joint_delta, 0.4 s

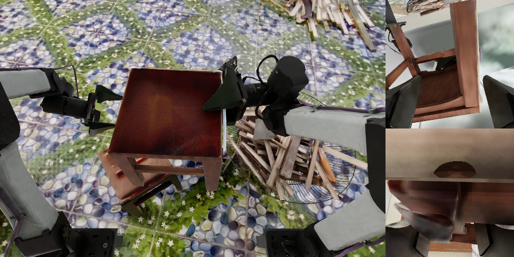R joints 18 103 52 57 -80 96, 275 -36 600, -15 99 2, -2 1 -100, 54. L joints 14 127 84 -69 63 -52, 360 228 465, 5 -91 -41, 97 -5 22, 87. Camera 23 4 986, 47 -1 -88, 0 -100 2

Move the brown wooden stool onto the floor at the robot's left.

R500496504500495500458 L555255235863564380501
